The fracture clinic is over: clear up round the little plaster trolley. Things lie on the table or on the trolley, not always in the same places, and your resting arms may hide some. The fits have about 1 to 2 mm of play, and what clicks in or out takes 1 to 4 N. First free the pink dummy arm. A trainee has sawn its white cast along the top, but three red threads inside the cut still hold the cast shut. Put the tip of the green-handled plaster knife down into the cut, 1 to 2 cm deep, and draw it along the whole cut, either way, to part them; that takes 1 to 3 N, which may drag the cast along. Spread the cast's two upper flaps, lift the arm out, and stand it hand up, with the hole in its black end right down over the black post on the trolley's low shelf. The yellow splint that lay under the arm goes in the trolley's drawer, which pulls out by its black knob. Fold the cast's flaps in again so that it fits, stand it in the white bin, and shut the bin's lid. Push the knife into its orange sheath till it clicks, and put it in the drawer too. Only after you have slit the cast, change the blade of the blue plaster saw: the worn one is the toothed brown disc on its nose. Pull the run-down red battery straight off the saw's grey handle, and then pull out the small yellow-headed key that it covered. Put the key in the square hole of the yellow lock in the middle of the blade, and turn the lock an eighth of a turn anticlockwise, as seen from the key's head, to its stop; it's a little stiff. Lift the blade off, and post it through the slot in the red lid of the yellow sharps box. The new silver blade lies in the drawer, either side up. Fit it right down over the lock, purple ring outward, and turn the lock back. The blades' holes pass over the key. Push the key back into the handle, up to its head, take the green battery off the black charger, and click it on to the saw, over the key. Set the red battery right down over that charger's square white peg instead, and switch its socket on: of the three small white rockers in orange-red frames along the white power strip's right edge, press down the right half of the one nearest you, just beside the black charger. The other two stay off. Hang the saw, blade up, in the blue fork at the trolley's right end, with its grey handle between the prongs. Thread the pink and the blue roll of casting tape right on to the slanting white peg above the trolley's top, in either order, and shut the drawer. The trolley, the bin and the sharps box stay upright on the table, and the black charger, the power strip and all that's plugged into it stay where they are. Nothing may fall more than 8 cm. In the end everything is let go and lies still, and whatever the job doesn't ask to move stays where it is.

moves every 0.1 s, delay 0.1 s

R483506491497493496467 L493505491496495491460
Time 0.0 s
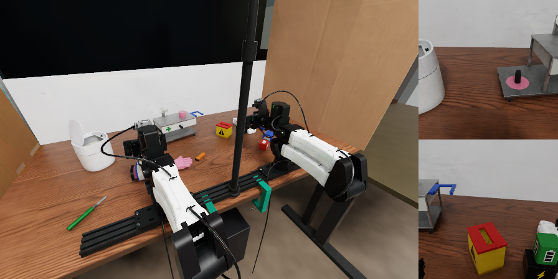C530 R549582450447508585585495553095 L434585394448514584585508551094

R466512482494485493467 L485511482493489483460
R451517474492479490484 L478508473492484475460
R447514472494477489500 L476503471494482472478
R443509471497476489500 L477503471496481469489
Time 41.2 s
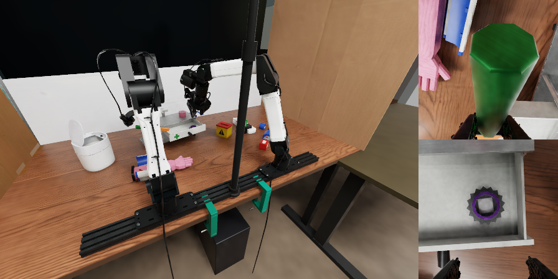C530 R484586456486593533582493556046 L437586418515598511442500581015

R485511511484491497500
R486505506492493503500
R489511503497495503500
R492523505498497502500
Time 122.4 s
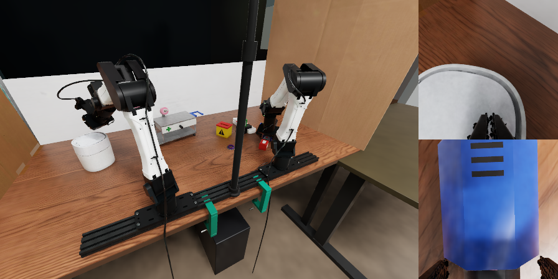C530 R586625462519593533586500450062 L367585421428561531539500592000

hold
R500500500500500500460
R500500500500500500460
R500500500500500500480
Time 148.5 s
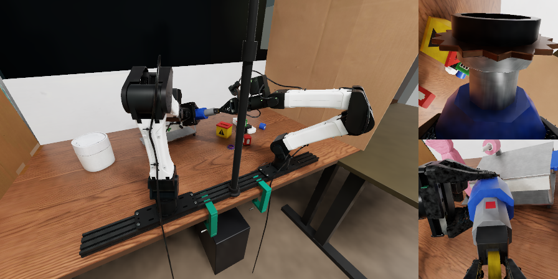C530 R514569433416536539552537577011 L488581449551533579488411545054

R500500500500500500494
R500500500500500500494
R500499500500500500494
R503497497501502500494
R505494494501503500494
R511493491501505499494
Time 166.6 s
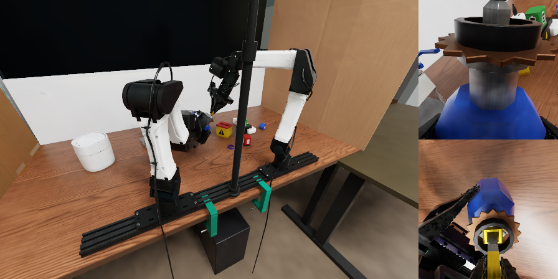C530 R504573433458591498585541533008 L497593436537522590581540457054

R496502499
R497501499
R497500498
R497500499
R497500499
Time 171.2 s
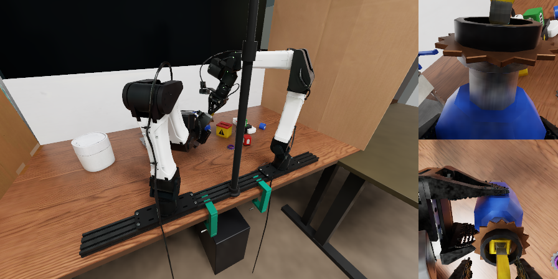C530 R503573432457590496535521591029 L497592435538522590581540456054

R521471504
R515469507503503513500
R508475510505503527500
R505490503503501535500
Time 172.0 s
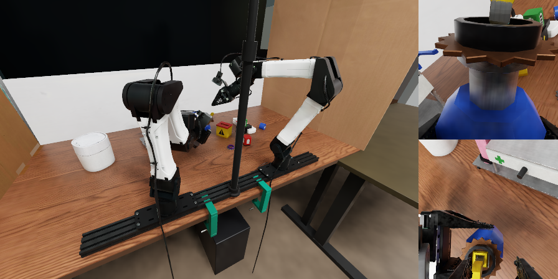C530 R505565440419558509528525593029 L497592435538522590582538456054

R502514487502485533500 L489478507496496467490
R502516487504482529500 L492481506495497468490
R503519486506480525500 L495486504495498472490
R503523487503481517500 L498490502496500481490
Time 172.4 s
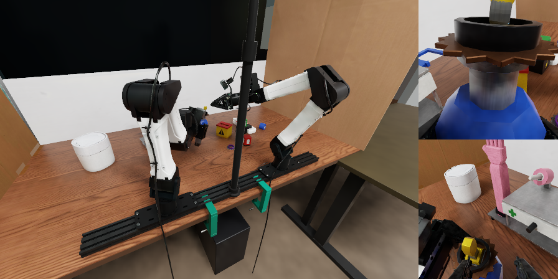C530 R504564441402517504506513599029 L494587437538514592591514461054

R505527488500484510500 L498494502498500488490
R506521489496489504500 L498496501499500493490
R506516491494494499500 L498497501500500495490
R495511491494497498537 L498497501500501496490
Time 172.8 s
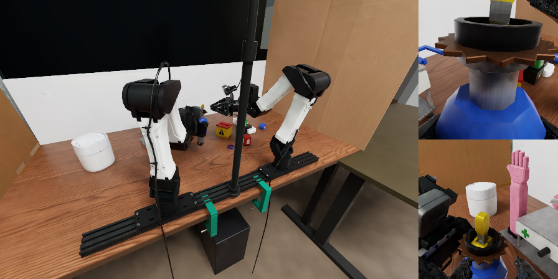C530 R503568440401502489489505599029 L493586438538512592592503461054

R483508492496498499537 L498497501
R484508494496500499518
R491503499
R497498503
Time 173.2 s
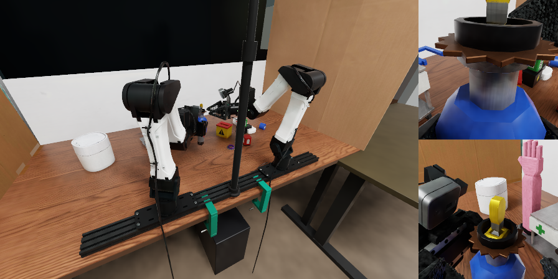C530 R500571437401504485485510598066 L493585438539511591592500461054

R499498503
R499498502
R499498501
hold
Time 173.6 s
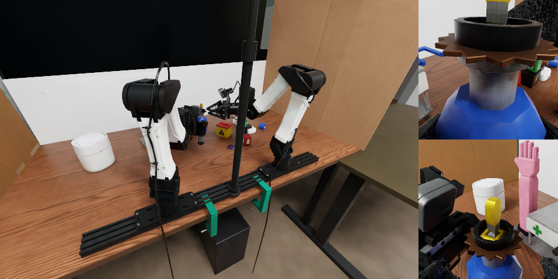C530 R499571437401504487487510599066 L493585438540511591592499460054

hold
hold
hold
hold
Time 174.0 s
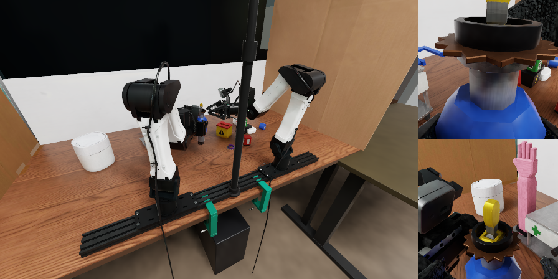C530 R499571438401503488488510599066 L493585438539511591592499460054

R494500499
R488501498500500499500
R484501499
R483502501
R485503502
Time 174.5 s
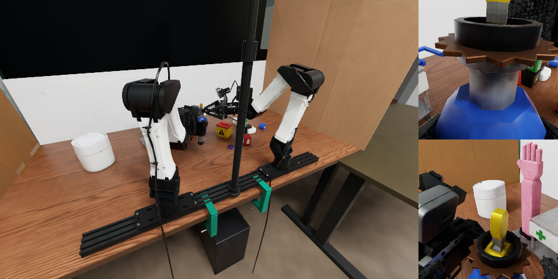C530 R496570436401503486487510599066 L493585438539511591592499460054

R486504503
R491502504
R495503504
R498502503
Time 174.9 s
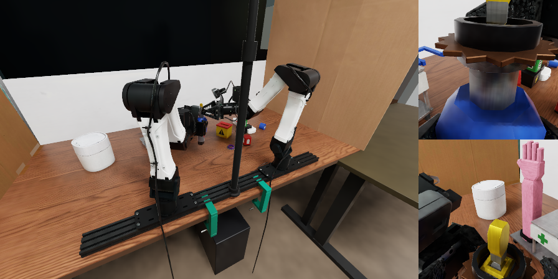C530 R492571436401504487487510599066 L493585438539511591592499460054

R499502502
R499502502
R499502501
R499502501
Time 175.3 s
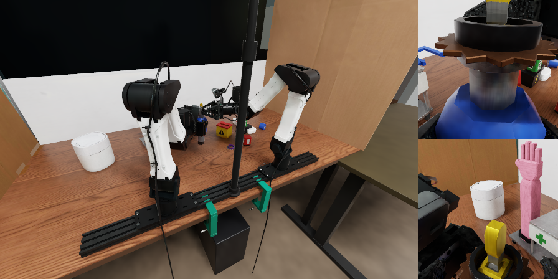C530 R492571436401504488488510599066 L493585438539511591592499460054

hold
hold
hold
R500500500500500500472
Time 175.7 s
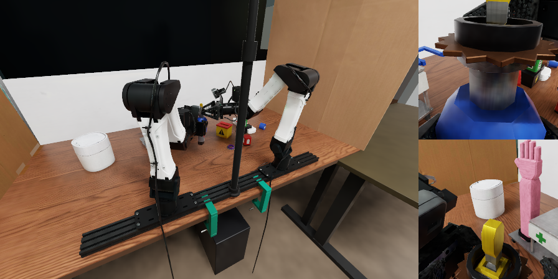C530 R491571436401504488488511599066 L493585438539511591592499460054

R500500500500500500472
R500500500500500500486
R500500500500500501489
R500500500500500501489
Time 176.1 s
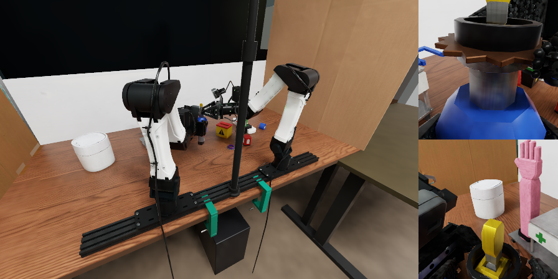C530 R491571436401504488488511599049 L493585438539511591592499460054

R500500500500500500489
R501498500
R502496501
R502493501
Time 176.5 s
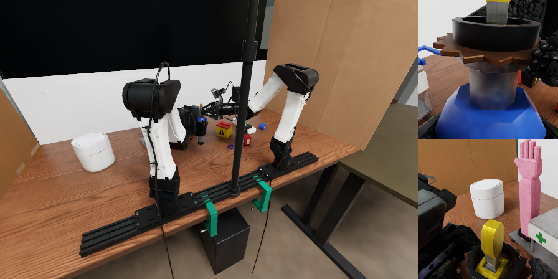C530 R491571437401504488488511599049 L493585438539511591592499460054

R503490502
R503490501
R503491500
R502491500
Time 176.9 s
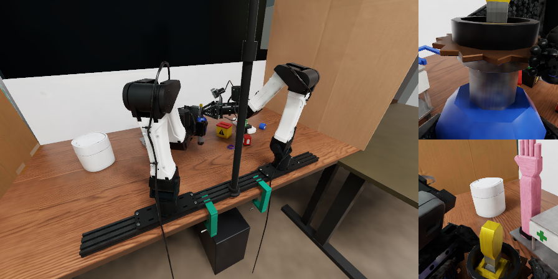C530 R491571437401506487488513598049 L493585438539511591592499461054

R502491500
R502491500
R503491500
R502492500
R502494501
R502498501
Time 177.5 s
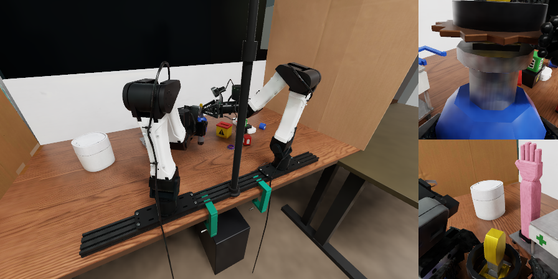C530 R491569436401504487488511599049 L493585438539511591592499461054

R502500501
R501500501
hold
hold
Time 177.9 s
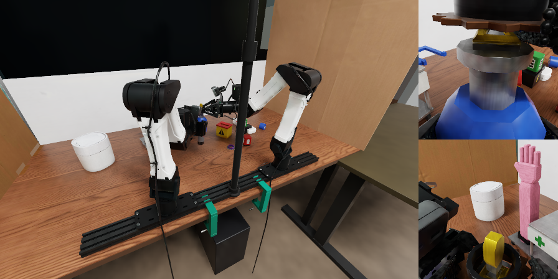C530 R491569437401504488488510599049 L493585438539511591592499461054

hold
R501497500
R501493500
R501487501
R501483501
R501482502
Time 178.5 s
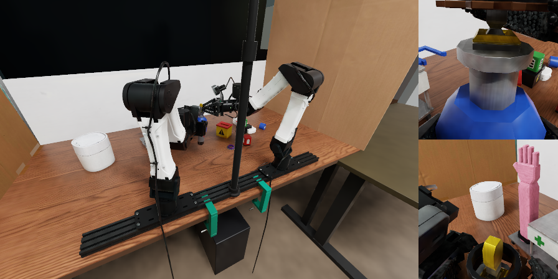C530 R492567437401505488489512599049 L493585438539511591592499461054

R501482501
R501480501
R500479501
R500484500
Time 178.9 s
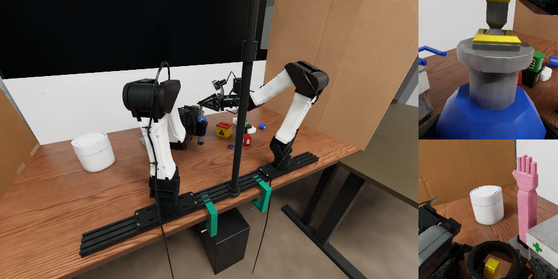C530 R492561438401505488489512599049 L493585438539511591592499461054

R500491500
hold
hold
hold
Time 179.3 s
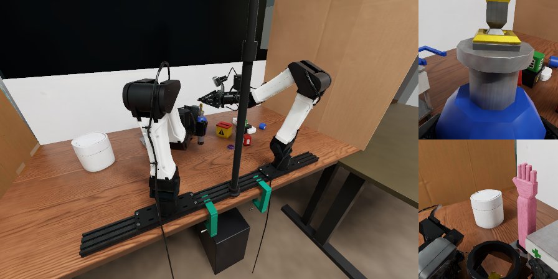C530 R492558438401504488488511599049 L493585438539511591592499461054

hold
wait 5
R503500507492505495490
R508499513483510491490
R513492520477516489490
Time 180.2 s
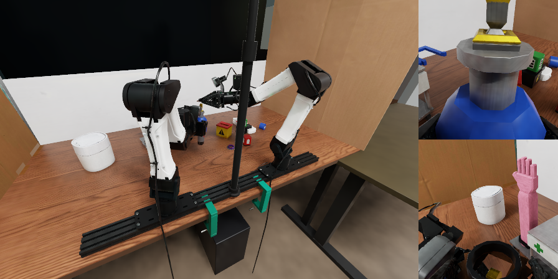C530 R493560439401509488490518598049 L493585438539511591592499461054

R515487525473519488490
R515490529471522487490
R516495531470524486490
R516500532470526485490
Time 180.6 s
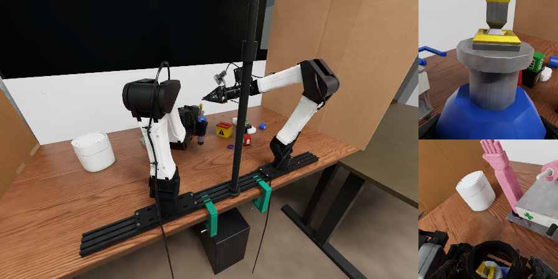C530 R498559445404526501514547587049 L493585438539511591592499461054

R516502533471526484490
R516507534472527484490
R516515536471528483490
R517522536471529481490
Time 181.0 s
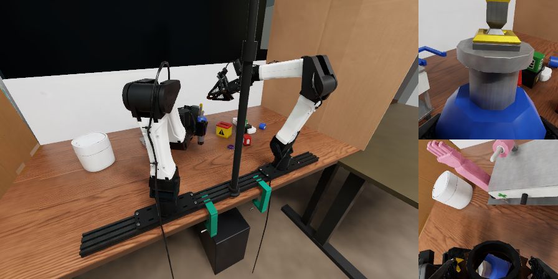C530 R504560453413548512545566561049 L493585438539511591592499461054

R517524537472530480490
R518527537474531479490
R519530537475531479490
R521535537476532477490
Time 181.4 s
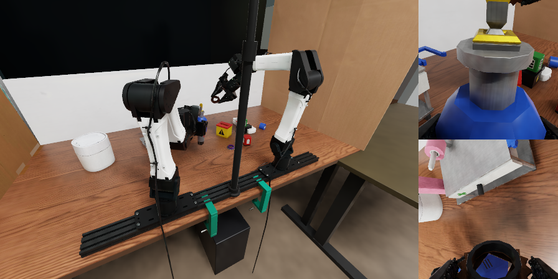C530 R509567462432572514573565522049 L493585438539511591592499461054

R522539537477532476490
R523544537478532474490
R524547537479532473490
R525552537481532471490
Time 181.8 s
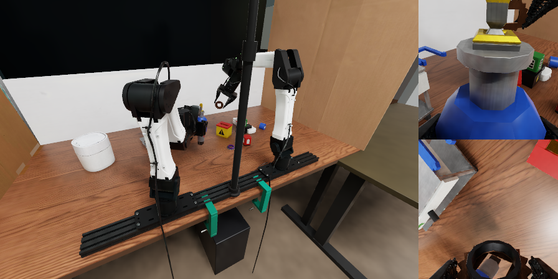C530 R515578472458590508589543483049 L493585438539511591592499461054

R526556537482532470490
R523550531486527473490
R520542526490523477490
R514525516495515485490
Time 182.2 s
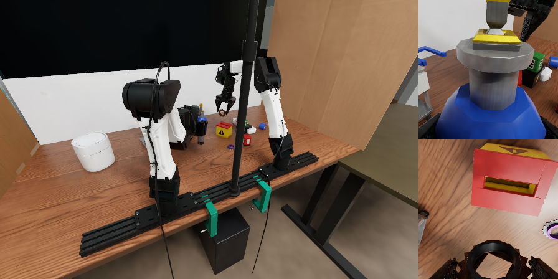C530 R521593482485599495588510453049 L493585438539511591592499461054

R509514510499509491490
R507521505500505494490
R505534503500504495490
R506534500498503495490
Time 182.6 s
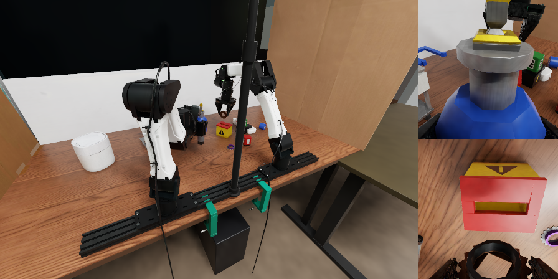C530 R522597485491600495584504446049 L493585438539511591592499461054

R508526494496502495490
R507518496498502495490
R506516497498502496490
R506514497498502496490
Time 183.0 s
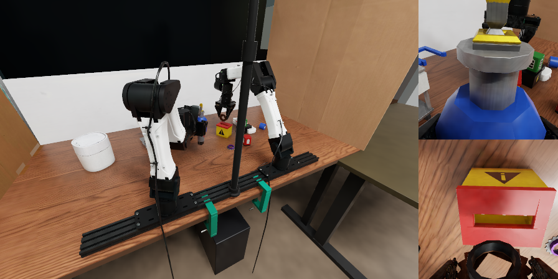C530 R522601485492600495584504445049 L493585438539511591592499461054

R506513497498502496490
R505512497498502496490
R503508498499501497490
R502506499
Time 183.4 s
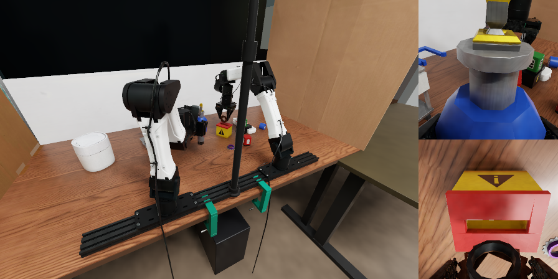C530 R524603485495600494583501444049 L493585438539511591592499461054

R500505499
R499503499
hold
hold
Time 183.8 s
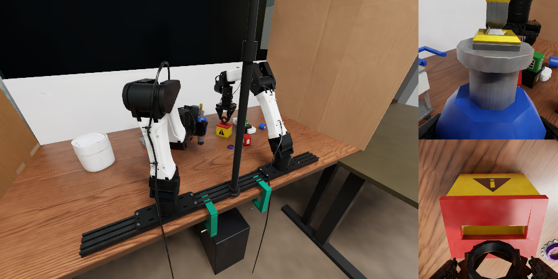C530 R524605485496600493583500444049 L493585438539511591592499461054

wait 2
R500502500
R501504501499501500490
R499507499
R497510497
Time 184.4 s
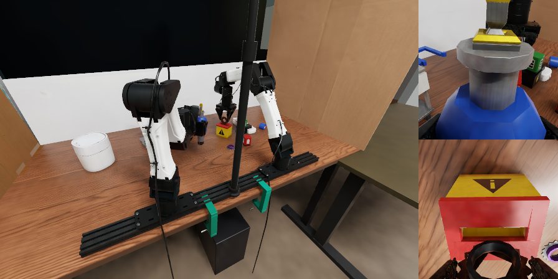C530 R524606485496600493582499443049 L493585438539511591592499461054

R497513496
R497514495
R497509496
R497503497
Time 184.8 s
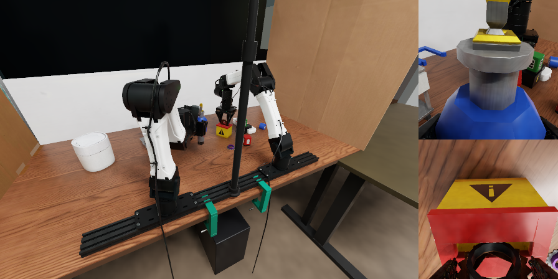C530 R524610484496600493582499442049 L493585438539511591592499461054

R497500498
R497499499
R497499498
R497500498
R497499499
R498499499
R498499499
R498499499
R498499499
hold
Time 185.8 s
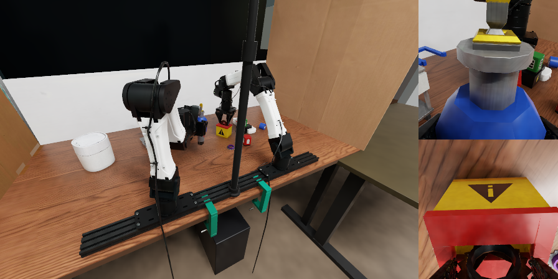C530 R524611484496600493582499442049 L493585438539511591592499461054

hold
hold
R500499500500500501515
R500499500500499501515
R500499500500499500511
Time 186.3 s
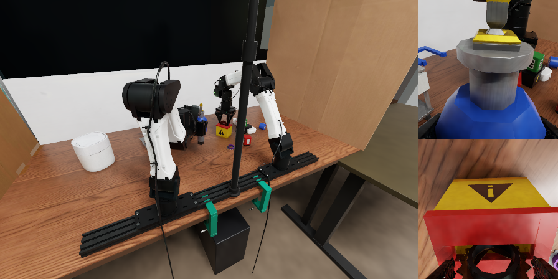C530 R524611484496600493582499442057 L493585438539511591592499461054

hold
hold
hold
R502487493501498500500
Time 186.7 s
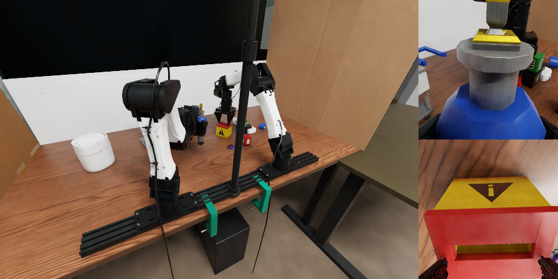C530 R524611484496600493582499443063 L493585438539511591592499461054

R504474485502496500500
R509483462503490499500
R513492444506485500500
R516504434508482499500
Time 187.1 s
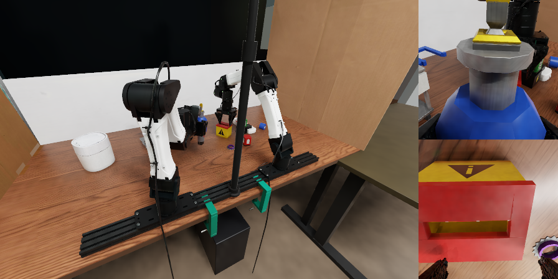C530 R525609475498600491585497447063 L493585438539511591592499461054

R519510432507481498500
R518510445506484497483
R515507458506487497484
R510502481506492498491
